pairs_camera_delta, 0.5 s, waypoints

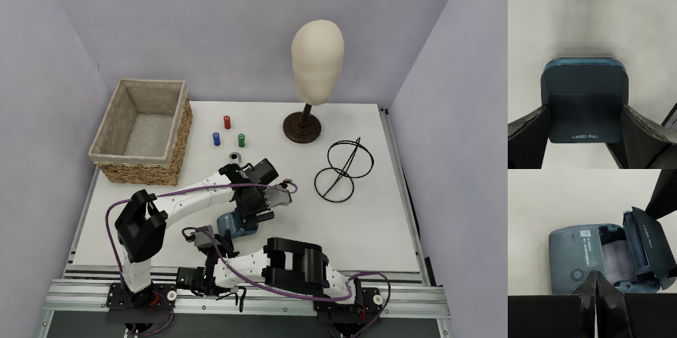R -85 200 966, 5 -74 67, 89 -27 -36, 0. L -17 146 968, 26 45 85, 22 83 -51, 63. Camera 991, 0 -51 -86

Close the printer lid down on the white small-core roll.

R: position x=+4 y=+19 z=+23 rotation rx=-6.0 ry=+0.9 rz=-0.4 | L: position x=+21 y=-14 z=-10 rotation rx=+1.9 ry=+4.4 rz=-2.7 grip=-2
